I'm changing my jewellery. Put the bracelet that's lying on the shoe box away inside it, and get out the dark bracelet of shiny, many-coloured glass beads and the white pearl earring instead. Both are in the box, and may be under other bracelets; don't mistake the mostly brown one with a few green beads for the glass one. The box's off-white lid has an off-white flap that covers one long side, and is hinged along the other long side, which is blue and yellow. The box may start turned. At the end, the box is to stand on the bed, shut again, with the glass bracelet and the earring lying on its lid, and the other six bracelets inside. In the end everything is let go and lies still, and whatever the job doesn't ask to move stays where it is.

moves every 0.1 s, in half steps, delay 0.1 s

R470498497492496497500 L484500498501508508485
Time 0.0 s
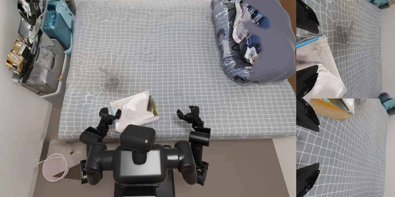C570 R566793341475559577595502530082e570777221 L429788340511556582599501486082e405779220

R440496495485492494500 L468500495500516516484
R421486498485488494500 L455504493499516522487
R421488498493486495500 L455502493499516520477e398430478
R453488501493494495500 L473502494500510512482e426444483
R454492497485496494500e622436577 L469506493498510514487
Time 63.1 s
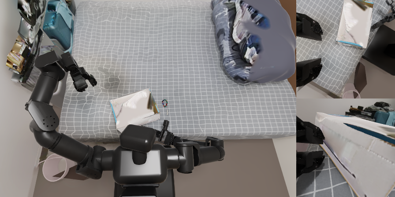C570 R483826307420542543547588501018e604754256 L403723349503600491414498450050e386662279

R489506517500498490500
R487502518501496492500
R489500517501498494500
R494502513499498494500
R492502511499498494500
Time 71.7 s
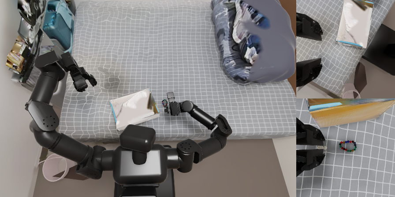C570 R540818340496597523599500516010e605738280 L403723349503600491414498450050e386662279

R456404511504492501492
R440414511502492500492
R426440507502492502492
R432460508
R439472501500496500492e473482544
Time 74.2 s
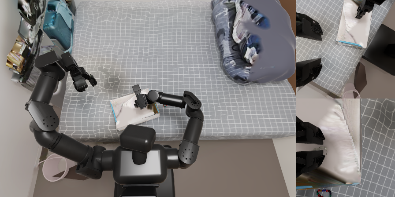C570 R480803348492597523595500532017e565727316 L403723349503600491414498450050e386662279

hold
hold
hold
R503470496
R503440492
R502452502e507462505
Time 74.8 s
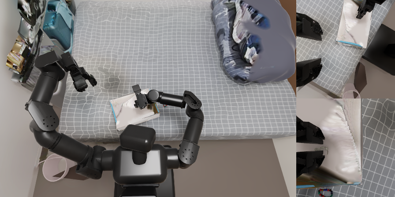C570 R481800347493597522595500533018e565726316 L403723349503600491414498450050e386662279

R499482504e504476503
R506500503
hold
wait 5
R535474507500504500500
R569446515500506500500
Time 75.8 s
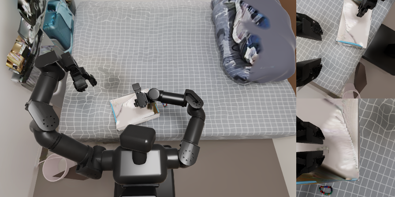C570 R482795347492597522595500532018e567721316 L403723349503600491414498450050e386662279

R579458524504508501500
R570486519e554468478
R569506513500504500500e548474477
R549502512
R545512509500502500500
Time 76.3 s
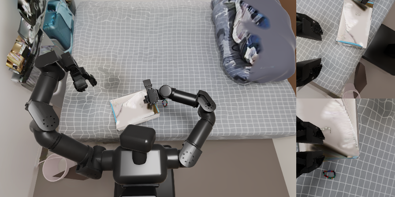C570 R500790352494597523596500527018e581715310 L403723349503600491414498450050e386662279

R555522510500502500500
R571528513500506498500
R546522505
R540528506498504500500
R547538509498504502500
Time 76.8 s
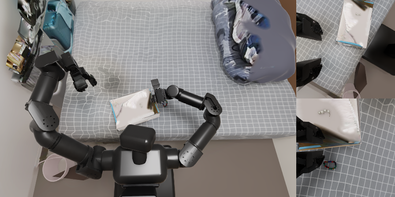C570 R513794355495597524597499524018e588716305 L403723349503600491414498450050e386662279

R563548512498506500500
R542534504
R532540503500504500500
R534552505500504500500
R542562502498506500500
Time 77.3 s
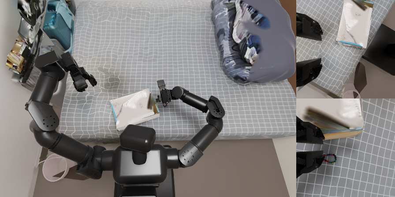C570 R524804358495597525598500521018e593719301 L403723349503600491414498450050e386662279

R528544502
R518540501498504500500
R510540502
R507542497
R503532496500502500500
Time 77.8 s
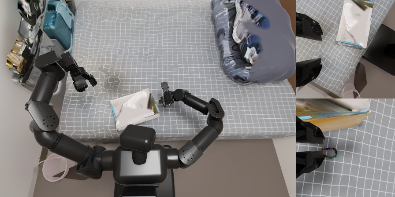C570 R530815359496597524598499518018e594722300 L403723349503600491414498450050e386662279

R500526498
R500522498
R500518498
R498514498500502500500
R498514498
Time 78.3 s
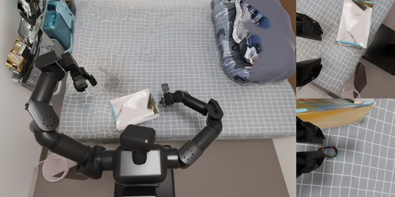C570 R531820359497597525599499516018e594725299 L403723349503600491414498450050e386662279

R498516498
R498516498
R498510498
R496506499
R496502499
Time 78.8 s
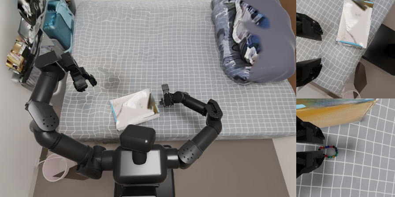C570 R532823359497597525599499516018e594726299 L403723349503600491414498450050e386662279

R496502499
R496502497
R496502497
R496502499
hold
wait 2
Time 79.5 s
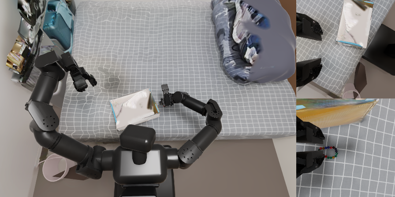C570 R531823359497597524599499516018e593726300 L403723349503600491414498450050e386662279

hold
R498518510
R497536518
R499546518
R501546520
R502538516
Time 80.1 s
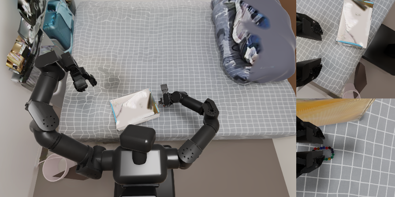C570 R531829362496597525599500516018e590728302 L403723349503600491414498450050e386662279

R503532509
R501524504
R500518502
R500510502498500500482
R502504500498500500482
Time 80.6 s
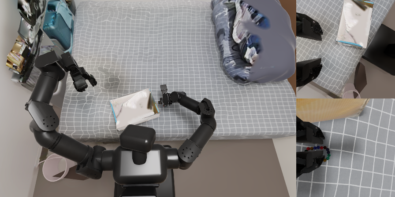C570 R530836364496597524599500516016e587731304 L403723349503600491414498450050e386662279

R506504501500500500488
R509504497500502498492
R509504497500502498492
R507504497498500498492
R507468493
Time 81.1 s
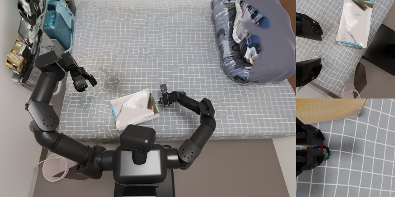C570 R530835365496597525599500516010e587731303 L403723349503600491414498450050e386662279

R508430487e529482484
R501402496e533476481
R490396498
R492436501
R495472507
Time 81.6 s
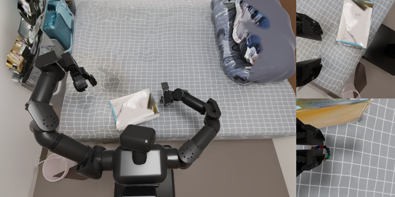C570 R531820361497597523599499515010e592727301 L403723349503600491414498450050e386662279

R498494502
R498494502
R500494502
R499496504
R499496504
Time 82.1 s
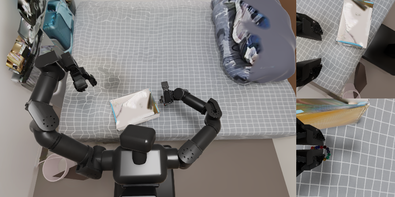C570 R531818362497597523599499516010e592726301 L403723349503600491414498450050e386662279

R498498502
hold
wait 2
R490454498500496500492
R481406495500492500492
R458388496504490503492
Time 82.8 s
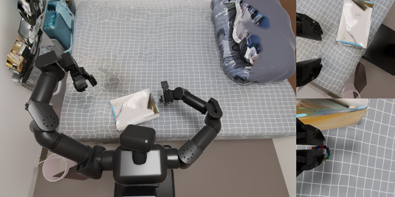C570 R530812361497597522599499517010e592724301 L403723349503600491414498450050e386662279

R443398489504490501492
R420420478502488500492
R405430475502488500492e461488532
R413456475500490500492e461494530
R422472480502492502492
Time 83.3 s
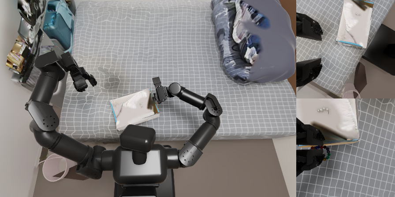C570 R513791356494597523597499525010e587717306 L403723349503600491414498450050e386662279

R432480480500494500492
R454488485
R451492487500494500492
R442494483500494500492e462476521
R427494477500492500492e454472525
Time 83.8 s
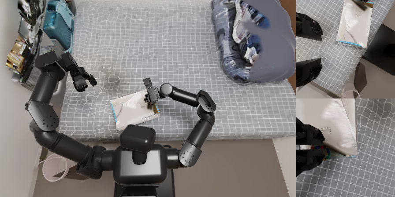C570 R497787352493597523595500530010e579716311 L403723349503600491414498450050e386662279

R457496487
R456504483500496500492
R444508481500496500492
R427510475500492500492e442486521
R454508485e459478514
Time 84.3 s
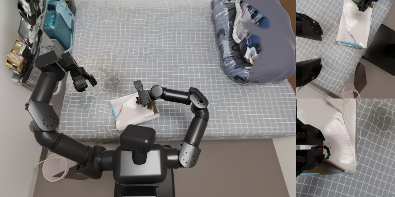C570 R482786347491597523594500534010e568713316 L403723349503600491414498450050e386662279

R457510487500496498492
R446518486500496498492
R431524477500492500492
R458518485
R464530486498496500492
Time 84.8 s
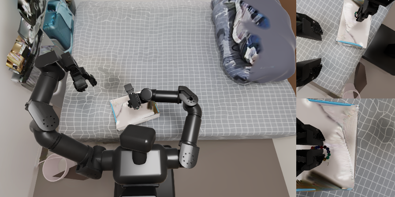C570 R468789343490597523592500539010e556712320 L403723349503600491414498450050e386662279

R457546487498496500492e455510505
R450558480498494500492e447516504
R473538490
R493530495
R500530500
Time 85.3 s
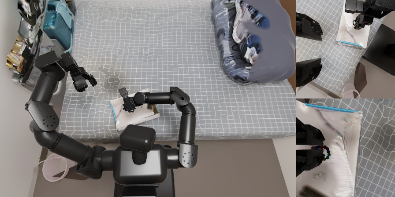C570 R460798341490597523591500542010e547715321 L403723349503600491414498450050e386662279

R500530498
R499526496
R500516498500500500514
R501508496498500500510
R499504496498498500507
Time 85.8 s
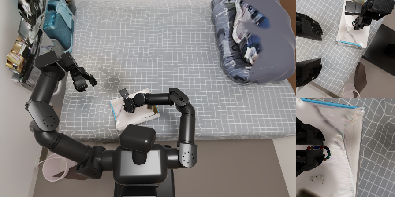C570 R460802341490597523591500542013e547717321 L403723349503600491414498450050e386662279

hold
hold
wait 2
R501466496
R503432492
R500442500
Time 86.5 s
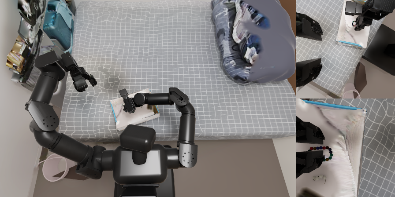C570 R460799339490597521591500542018e547716321 L403723349503600491414498450050e386662279

R501478504
hold
hold
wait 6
R523460497
R546420493
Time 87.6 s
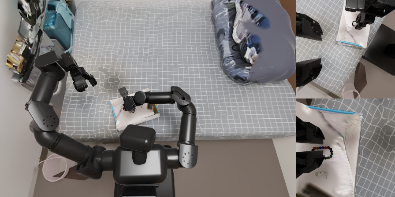C570 R461793339490597521591500543018e549713320 L403723349503600491414498450050e386662279

R555424498504500503527
R559452497504500503527
R562474493500500500521
R539480496500500500509
R531486497500498500528e528472488
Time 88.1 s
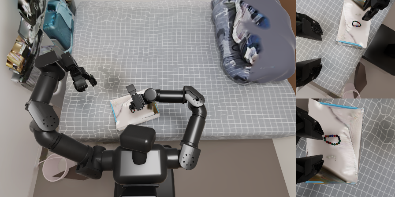C570 R476781338490597522591500542043e564706318 L403723349503600491414498450050e386662279

R533488497500498500527e528470488
R536490501502500500521
R527494498500500500510
R519494497
R514494498
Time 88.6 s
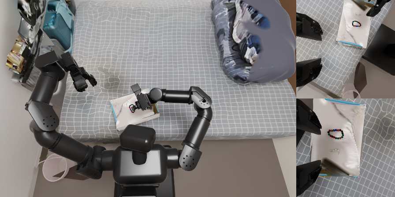C570 R483778338490597522591500542070e571702315 L403723349503600491414498450050e386662279

R514496500
R512496500e509482493
R512496500e509480493
R512496502
R510498500
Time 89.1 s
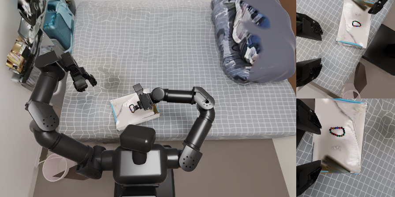C570 R487777338490597522591500542071e573699313 L403723349503600491414498450050e386662279

R504500499
hold
hold
hold
hold
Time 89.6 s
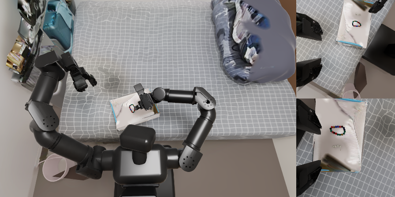C570 R488777338490597522591500542071e574699313 L403723349503600491414498450050e386662279

hold
hold
hold
hold
hold
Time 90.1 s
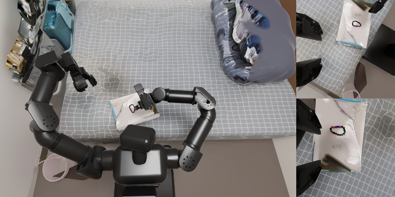C570 R487777338490597522591500542071e574699313 L403723349503600491414498450050e386662279

hold
hold
hold
hold
hold
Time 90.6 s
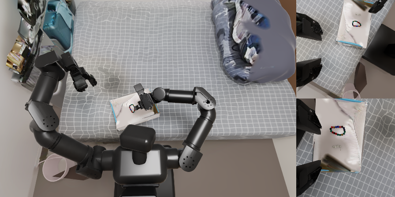C570 R487777338490597522591500542071e574699313 L403723349503600491414498450050e386662279

done
